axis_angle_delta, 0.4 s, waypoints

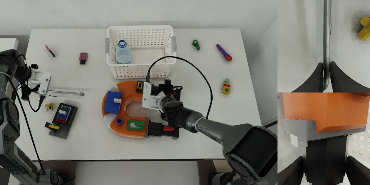R 330 -100 50, 63 6 -78, 78 -10 62, 54. L 357 398 39, -3 -1 -100, -100 9 3, 8. Camera 2 5 856, 39 -1 -92, -1 -100 1

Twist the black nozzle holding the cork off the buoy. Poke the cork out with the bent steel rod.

right position: 0.1 -0.2 0.2; rotation: -0.23 -0.96 -0.14 4.1; gripper: 4.0
left position: 0.5 0.1 1.1; rotation: 0.25 -0.93 -0.27 1.9; gripper: 0.0
